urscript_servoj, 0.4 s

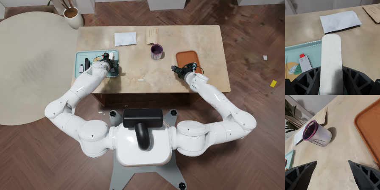R joints -60 -19 35 -103 118 11 -13, 488 -226 111, 69 40 -60, -7 -79 -61, 56. L joints 44 -35 -27 -95 -85 33 28, 559 226 108, 68 -14 -72, -20 -98 0, 29. Camera -39 -3 1189, 30 0 -95, -1 -100 -1
servoj([-1.0540, -0.3239, 0.6023, -1.8049, 2.0635, 0.1926, -0.2338]) # right
rq_move(76) # right
servoj([0.7704, -0.6077, -0.4777, -1.6556, -1.4758, 0.5800, 0.4910]) # left
rq_move(162) # left

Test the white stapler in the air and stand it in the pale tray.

servoj([-1.0227, -0.3104, 0.5287, -1.7691, 1.7117, 0.1595, -0.5736]) # right
rq_move(112) # right
servoj([0.8302, -0.7713, -0.5747, -1.3266, -1.5068, 0.3809, 0.7020]) # left
rq_move(199) # left
